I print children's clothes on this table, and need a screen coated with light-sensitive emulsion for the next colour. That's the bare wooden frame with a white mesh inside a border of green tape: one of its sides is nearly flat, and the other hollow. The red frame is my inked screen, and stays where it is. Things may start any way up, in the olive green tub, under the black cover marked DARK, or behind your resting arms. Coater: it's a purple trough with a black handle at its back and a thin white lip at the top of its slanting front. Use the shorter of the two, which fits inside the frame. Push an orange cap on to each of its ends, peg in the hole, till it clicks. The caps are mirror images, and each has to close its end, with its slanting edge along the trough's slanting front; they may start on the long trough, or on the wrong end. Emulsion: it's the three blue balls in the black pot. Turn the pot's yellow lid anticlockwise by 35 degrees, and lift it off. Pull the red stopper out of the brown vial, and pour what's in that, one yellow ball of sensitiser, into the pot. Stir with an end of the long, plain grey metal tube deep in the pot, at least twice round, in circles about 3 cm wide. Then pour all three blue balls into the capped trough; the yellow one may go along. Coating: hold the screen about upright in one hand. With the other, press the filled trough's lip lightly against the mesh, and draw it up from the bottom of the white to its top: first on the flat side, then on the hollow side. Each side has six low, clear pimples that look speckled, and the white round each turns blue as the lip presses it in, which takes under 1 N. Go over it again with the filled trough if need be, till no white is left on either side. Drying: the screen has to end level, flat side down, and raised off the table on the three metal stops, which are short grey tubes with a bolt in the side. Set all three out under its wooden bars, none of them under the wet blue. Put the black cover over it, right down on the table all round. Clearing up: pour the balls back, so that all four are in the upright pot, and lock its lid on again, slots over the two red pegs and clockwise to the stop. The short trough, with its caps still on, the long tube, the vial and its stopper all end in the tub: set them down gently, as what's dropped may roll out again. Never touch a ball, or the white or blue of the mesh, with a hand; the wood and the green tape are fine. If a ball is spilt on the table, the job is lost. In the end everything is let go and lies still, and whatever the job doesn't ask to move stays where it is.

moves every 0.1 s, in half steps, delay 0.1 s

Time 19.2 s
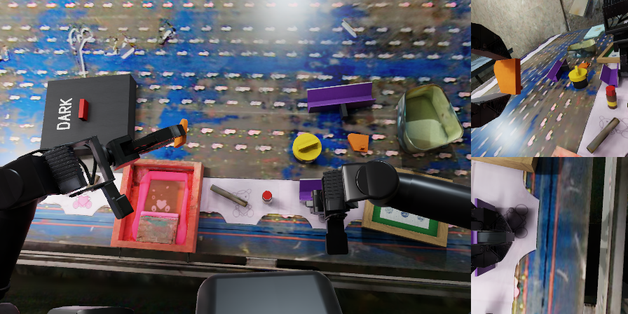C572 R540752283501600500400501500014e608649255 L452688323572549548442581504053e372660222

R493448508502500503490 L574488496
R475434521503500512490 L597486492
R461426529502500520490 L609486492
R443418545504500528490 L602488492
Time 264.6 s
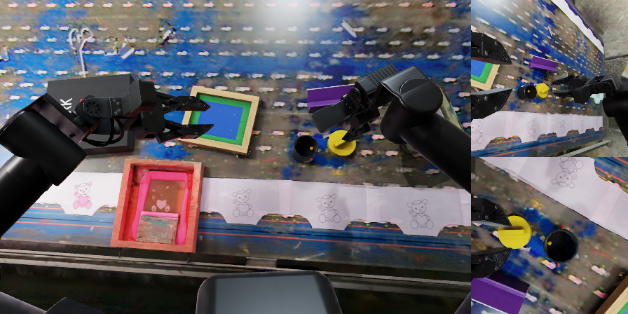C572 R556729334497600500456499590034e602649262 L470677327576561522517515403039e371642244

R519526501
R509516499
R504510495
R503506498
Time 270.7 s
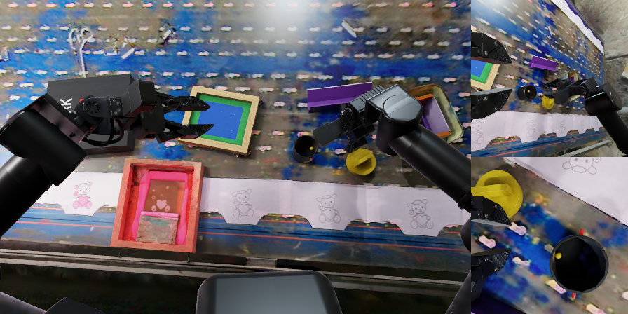C572 R561751334501600500455501590037e597656262 L470677327576561522517515403039e371642244

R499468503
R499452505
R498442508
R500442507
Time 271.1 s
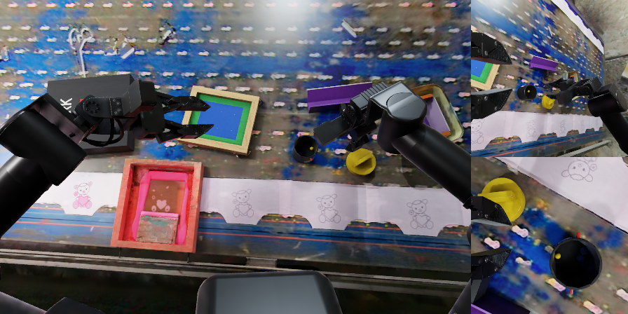C572 R561745333502600499455502589037e599654262 L470677327576561522517515403039e371642244

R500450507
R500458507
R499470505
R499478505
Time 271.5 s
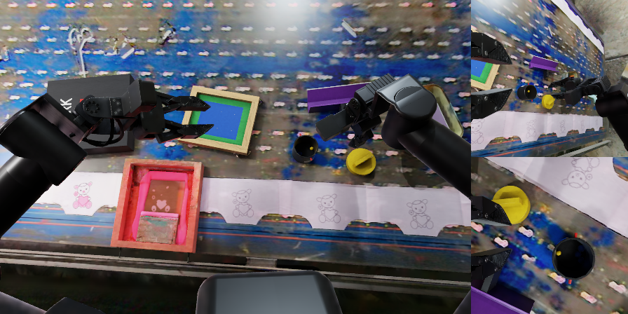C572 R561737333501600499455501589037e601651261 L470677327576561522517515403039e371642244

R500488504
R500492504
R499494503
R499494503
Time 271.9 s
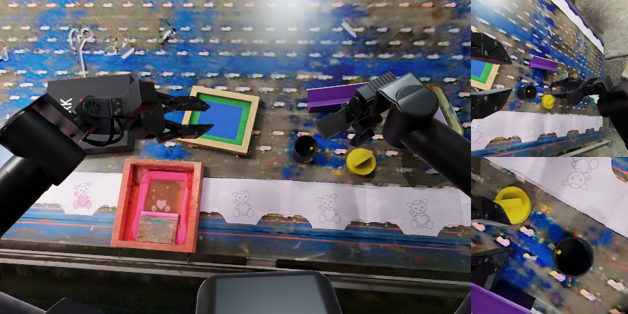C572 R561735334501600500455501589037e602651261 L470677327576561522517515403039e371642244

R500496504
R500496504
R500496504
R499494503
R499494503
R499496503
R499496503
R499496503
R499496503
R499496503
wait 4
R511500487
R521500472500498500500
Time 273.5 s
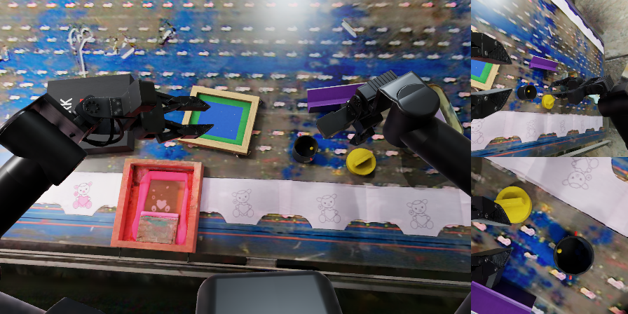C572 R561735334501600500455501590037e603650260 L470677327576561522517515403039e371642244

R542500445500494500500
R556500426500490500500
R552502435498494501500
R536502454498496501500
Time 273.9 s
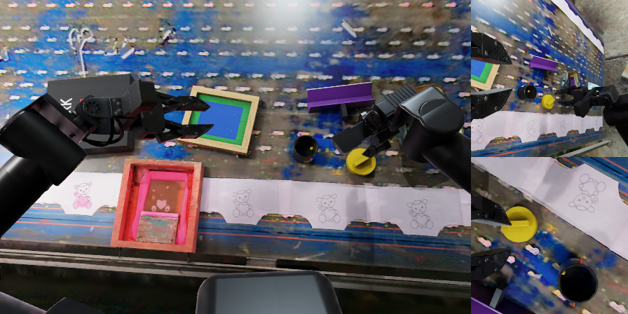C572 R570734324501600500452500588037e611648252 L470677327576561522517515403039e371642244

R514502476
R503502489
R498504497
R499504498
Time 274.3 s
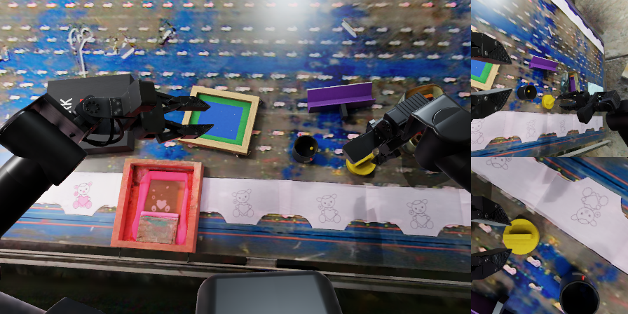C572 R573734319501600500450501587037e614646248 L470677327576561522517515403039e371642244

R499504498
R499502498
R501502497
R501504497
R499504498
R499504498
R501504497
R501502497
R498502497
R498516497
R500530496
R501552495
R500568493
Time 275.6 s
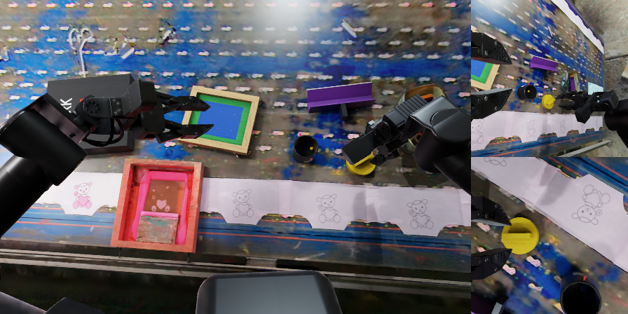C572 R573737320501600501450500587037e613648248 L470677327576561522517515403039e371642244

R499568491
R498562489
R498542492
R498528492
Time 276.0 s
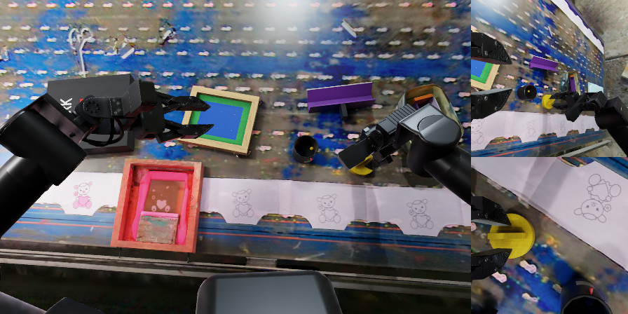C572 R573748320501600500451500587037e611651249 L470677327576561522517515403039e371642244

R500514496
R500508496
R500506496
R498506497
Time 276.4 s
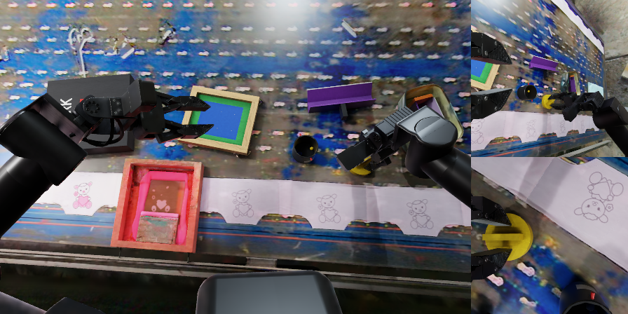C572 R573750319501600500451500587037e611652250 L470677327576561522517515403039e371642244

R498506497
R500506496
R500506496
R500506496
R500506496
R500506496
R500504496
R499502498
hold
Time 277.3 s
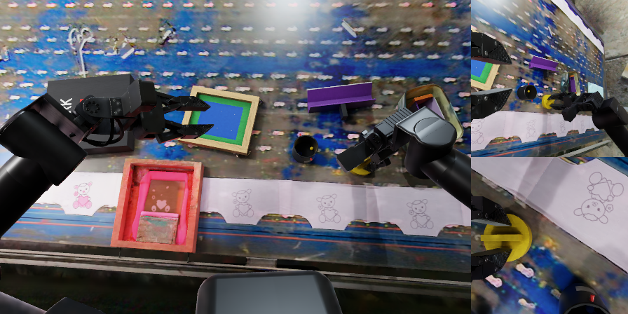C572 R573751319501600500450501587037e611653250 L470677327576561522517515403039e371642244

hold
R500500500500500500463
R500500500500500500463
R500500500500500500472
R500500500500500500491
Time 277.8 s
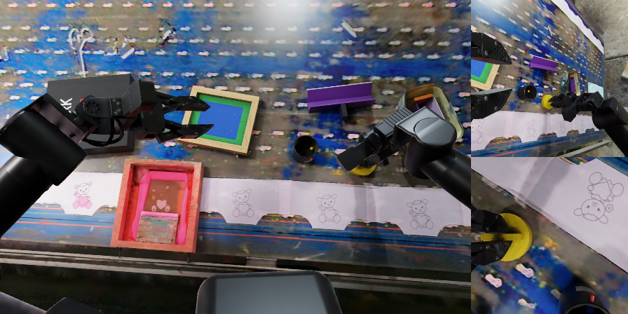C572 R573751319501600500450501587010e611653250 L470677327576561522517515403039e371642244

R500500500500500500491
R500500500500500500491
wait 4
R500492500 L509512499499498498540
R500484500 L520522498500496496540
R498462501 L545548490499492491540
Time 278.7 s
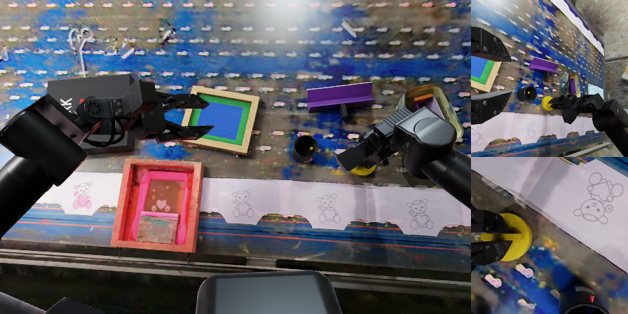C572 R573750319501600499450501587010e611652249 L471678328576560524518515403057e372643244

R497444506 L563570484497488488534
R485418511504496502490 L580592474495486484523
R477404511505494504490 L589600474494484482513
R454398520507486505490 L591606470493484481500
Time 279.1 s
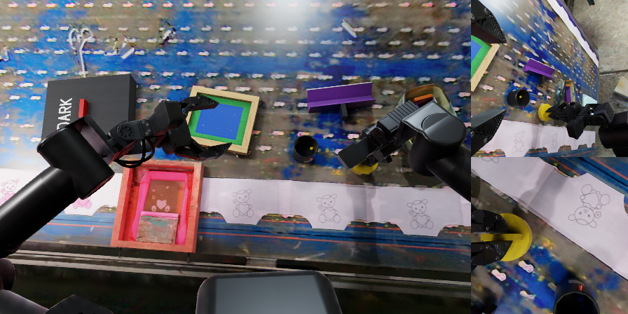C572 R571739318500600499449501586010e612649249 L483692327578553533531514406098e374651244

R435400524510480506490 L591604470495484480500e547604489
R408420528512472509490e482504524 L590606471493484481500e558610480
R391442531512468509490e469516534 L592604472492482479500
R381482525509468511490 L592604475493482481500
